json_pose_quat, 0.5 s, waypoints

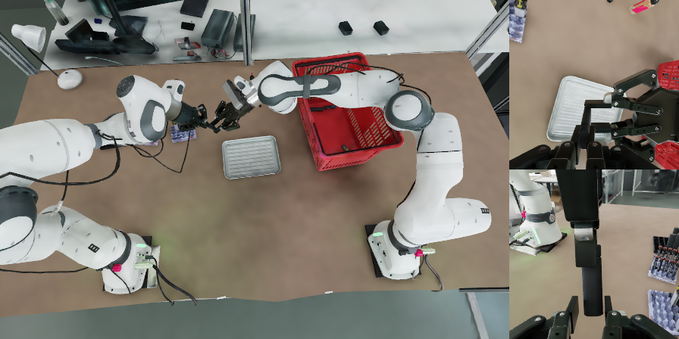R 434 154 227, -34 79 -50, 92 40 0, 33. L 417 186 275, 20 -46 -87, 35 -79 50, 10. Camera -175 15 1166, 41 -1 -91, -5 -100 -1
{"right": {"position": [0.434, 0.154, 0.227], "rotation": [0.417, -0.475, -0.725, -0.275], "gripper": 0.033}, "left": {"position": [0.417, 0.186, 0.275], "rotation": [0.253, 0.946, 0.197, 0.053], "gripper": 0.010}}

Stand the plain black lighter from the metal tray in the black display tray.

{"right": {"position": [0.458, 0.099, 0.262], "rotation": [0.417, -0.474, -0.725, -0.275]}, "left": {"position": [0.435, 0.333, 0.242], "rotation": [0.212, 0.961, 0.165, 0.065], "gripper": 0.000}}
